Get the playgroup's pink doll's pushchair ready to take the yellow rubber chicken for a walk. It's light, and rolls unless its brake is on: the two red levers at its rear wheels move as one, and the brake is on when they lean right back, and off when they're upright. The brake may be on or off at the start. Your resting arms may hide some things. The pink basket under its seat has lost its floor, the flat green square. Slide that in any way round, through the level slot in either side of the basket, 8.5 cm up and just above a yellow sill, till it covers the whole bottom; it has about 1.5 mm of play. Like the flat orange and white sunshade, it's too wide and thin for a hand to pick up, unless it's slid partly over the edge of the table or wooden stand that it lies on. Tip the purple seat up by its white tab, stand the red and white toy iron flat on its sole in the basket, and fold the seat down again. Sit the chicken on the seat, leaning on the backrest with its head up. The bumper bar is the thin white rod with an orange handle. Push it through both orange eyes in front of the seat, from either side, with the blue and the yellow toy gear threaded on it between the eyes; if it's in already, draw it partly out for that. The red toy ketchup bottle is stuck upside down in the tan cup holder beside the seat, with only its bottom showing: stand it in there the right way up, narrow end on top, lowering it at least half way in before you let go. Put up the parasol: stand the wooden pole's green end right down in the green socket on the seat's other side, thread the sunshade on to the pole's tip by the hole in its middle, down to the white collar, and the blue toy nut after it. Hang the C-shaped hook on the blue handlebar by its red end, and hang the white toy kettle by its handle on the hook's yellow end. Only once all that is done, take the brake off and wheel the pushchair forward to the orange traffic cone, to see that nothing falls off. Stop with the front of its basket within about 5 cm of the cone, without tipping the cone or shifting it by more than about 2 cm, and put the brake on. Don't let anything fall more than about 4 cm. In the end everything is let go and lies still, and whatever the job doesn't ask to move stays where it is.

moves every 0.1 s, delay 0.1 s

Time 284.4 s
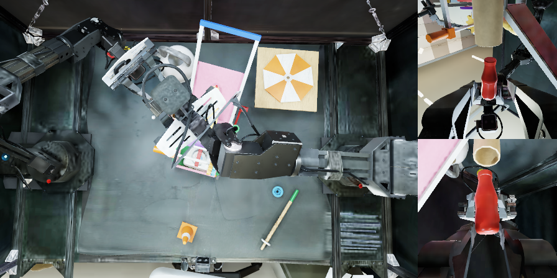C585 R484639278445562556428500430025 L474657290570500429571501570038

L521499478
L519499481
L516500485
L513500487
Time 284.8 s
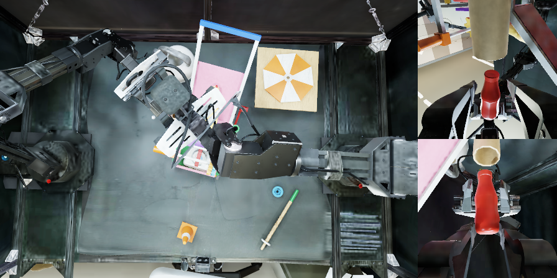C585 R484639278445562556428500430025 L481656283570501428572501570038

L508500491
L504500495
L502499499499500500469
L501500499499500500469
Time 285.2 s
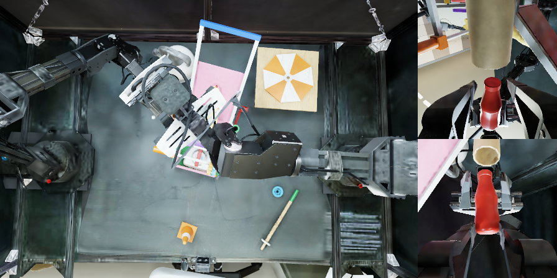C585 R484639278445562556428500430025 L483656280570501428572501570032

L501500499500500500481
L501500499499500500491
L501500499500500500492
L501500499500500500492
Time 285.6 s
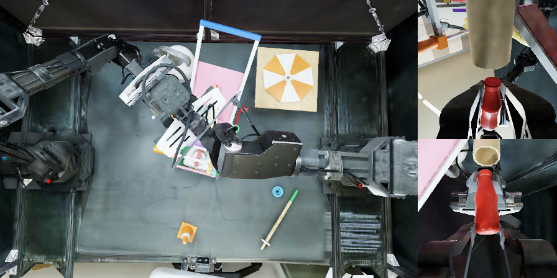C585 R484639278445562556428499430025 L483656280570500428572501570016

hold
L501501500
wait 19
R500499500500500501519
R500500500500500500519
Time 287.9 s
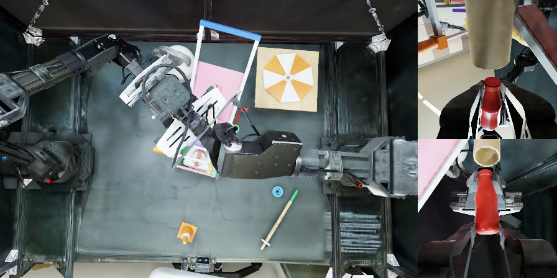C585 R484639278445562556428500430027 L483656280570500428572501570016

R500499499500500500514
hold
hold
hold
